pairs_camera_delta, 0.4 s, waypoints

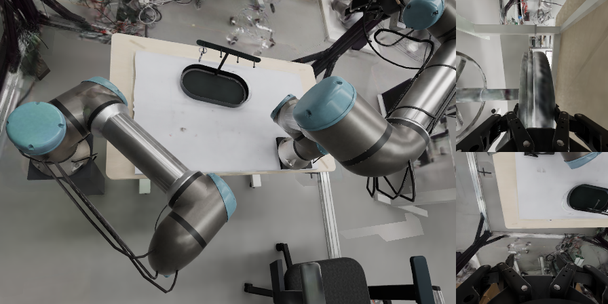R 437 -465 809, -38 -15 91, -92 -2 -38, 88. L -120 98 1112, 16 -92 36, 34 -29 -89, 66. Camera 846, 34 -29 -89

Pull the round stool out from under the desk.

L: position x=+2 y=+11 z=-7 rotation rx=-0.6 ry=+0.5 rz=+1.1 grip=-40
